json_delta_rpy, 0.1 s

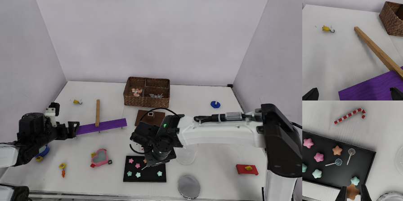R 179 -40 88, 28 7 -96, 29 -96 1, 16. L 322 355 105, 87 -15 -47, -10 -98 15, 93. Camera -163 -11 691, 75 0 -67, 2 -100 2

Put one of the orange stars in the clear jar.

{"right": {"position": {"x": 7.5, "y": -11.8, "z": 7.6}, "rotation": {"roll": -0.3, "pitch": 0.9, "yaw": 0.1}, "grip": 0.13}}
